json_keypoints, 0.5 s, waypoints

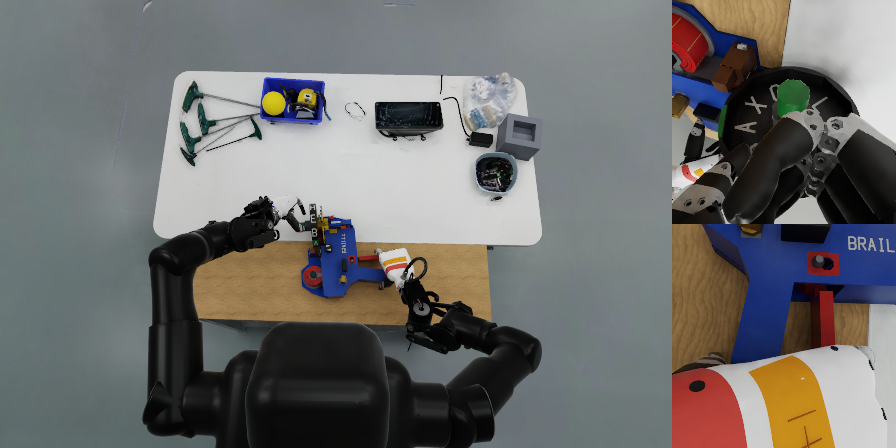R 340 -145 25, 0 51 -86, 99 13 8, 92, tips -41 99 188, -34 205 195, -46 125 145, -65 132 133, -87 137 128. L 456 76 103, -15 -67 -73, 94 13 -31, 48, tips 35 97 196, 38 178 208, 41 119 149, 61 124 139, 84 127 136. Camera 79 -25 1306, 29 1 -96, 4 -100 0
{"right": {"points": [340.3, -206.1, 128.3, 284.8, -152.8, 20.5, 395.4, -137.8, 29.1], "thumb": [-40.7, 99.2, 188.5], "index": [-34.1, 205.3, 194.6], "middle": [-46.5, 125.5, 144.7], "ring": [-65.0, 131.6, 132.7], "little": [-87.2, 136.7, 128.1]}, "left": {"points": [473.4, 156.6, 190.1, 487.5, 80.4, 92.4, 423.6, 71.7, 113.6], "thumb": [35.2, 97.5, 196.1], "index": [37.9, 178.4, 207.8], "middle": [41.2, 118.9, 149.1], "ring": [61.3, 124.0, 139.2], "little": [84.3, 126.8, 136.3]}}

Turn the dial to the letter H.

{"right": {"points": [341.2, -205.9, 129.1, 284.0, -152.6, 21.2, 398.6, -137.2, 30.4], "thumb": [-40.8, 99.8, 188.5], "index": [-34.4, 204.8, 194.9], "little": [-87.3, 136.7, 128.2]}, "left": {"points": [469.8, 147.0, 157.7, 486.4, 71.2, 59.0, 416.7, 62.6, 81.4], "thumb": [35.3, 98.2, 196.2], "index": [38.0, 177.6, 207.9], "middle": [41.1, 119.0, 148.9]}}
